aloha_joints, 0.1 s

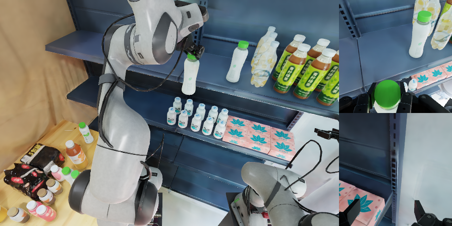R joints -18 -67 -56 -155 0 137 -65, 240 -657 413, 85 0 -53, 0 -100 0, 88. L joints -1 -47 -12 -101 -28 98 20, 295 60 791, 54 -47 -70, -65 -76 0, 41. Camera -352 166 1118, 71 -2 -71, -1 -100 2
[-0.022, -0.814, -0.213, -1.758, -0.494, 1.709, 0.342, 0.46, -0.306, -1.169, -0.981, -2.708, 0.005, 2.396, -1.141, 1.00]

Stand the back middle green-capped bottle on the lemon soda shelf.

[0.050, -0.605, -0.321, -1.490, -0.438, 1.684, 0.229, 0.01, -0.306, -1.169, -0.981, -2.708, 0.005, 2.396, -1.141, 1.00]
